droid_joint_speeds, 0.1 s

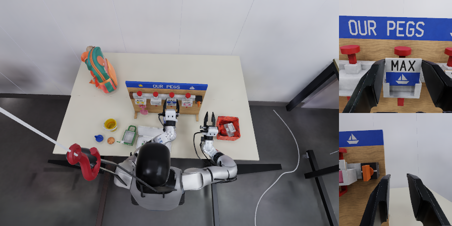R joints -36 -72 71 4 47 -69 -51, 339 -246 208, 89 -3 45, 0 -100 -5, 21. L joints -56 -4 -37 -5 -17 30 60, 382 -42 252, 98 0 21, 0 -100 2, 47. Camera -107 -45 1069, 46 1 -89, 4 -100 1

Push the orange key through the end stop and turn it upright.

[0.00, 0.00, 0.00, 0.00, 0.00, 0.00, 0.00, 0.73, 0.07, 0.01, -0.06, 0.09, 0.05, -0.17, -0.01, 0.97]
